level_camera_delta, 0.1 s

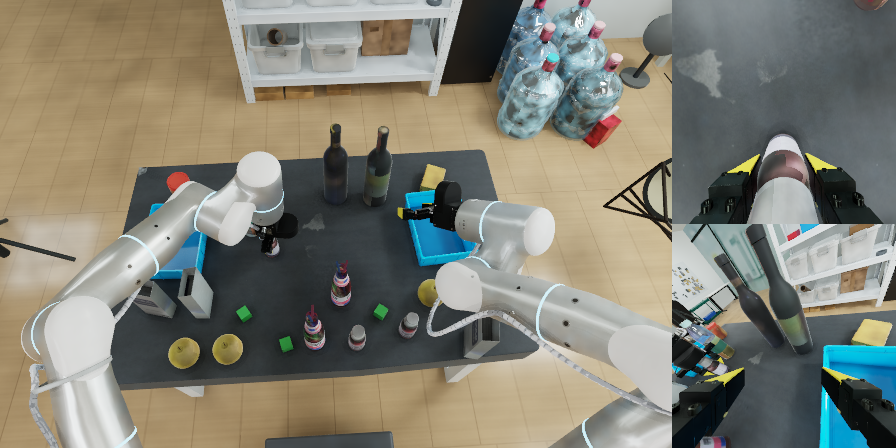R 207 1000 619, -58 59 57, 81 40 42, 85. L -196 1151 595, 0 100 0, -12 0 -99, 44. Camera 1204, 0 87 50, 100 0 0

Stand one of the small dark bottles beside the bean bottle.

R506501498498502499487 L500500500500500500527
